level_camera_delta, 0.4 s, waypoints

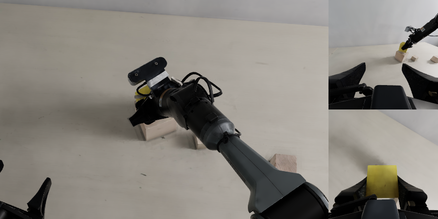R -23 813 396, -30 85 43, 83 1 55, 59. L -273 749 204, 33 27 91, 94 -2 -34, 99. Camera 944, 0 91 42, 100 0 0

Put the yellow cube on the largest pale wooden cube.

R501500503502501501486 L500500500500500500501
